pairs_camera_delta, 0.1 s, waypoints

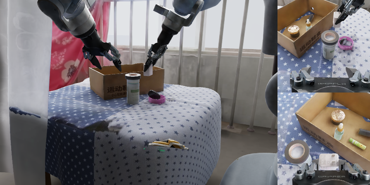R 37 -98 982, -44 78 44, 44 -24 86, 40. L -95 -79 799, 31 54 78, 89 12 -43, 78. Camera 298, 0 -96 -27

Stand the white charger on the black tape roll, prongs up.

R: position x=-22 y=-28 z=-24 rotation rx=-0.1 ry=-2.7 rz=-0.1 grip=-12 | L: position x=+0 y=+0 z=+0 rotation rx=+0.0 ry=-0.4 rz=-0.3 grip=+1
